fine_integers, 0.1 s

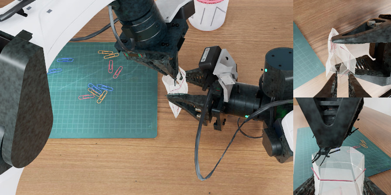R 369 -16 70, 32 93 -19, 94 -33 -2, 48. L 372 2 124, -13 -35 -93, -35 -86 37, 14. Camera -22 7 715, 50 5 -87, 4 -100 -3
36869,-1649,7023,-16181,-11234,-13173,4803,37196,238,12434,27123,-5293,-803,1395

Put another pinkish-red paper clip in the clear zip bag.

36884,-1663,7006,-16197,-11227,-13179,4276,39338,1713,14828,26789,-8699,-169,2178
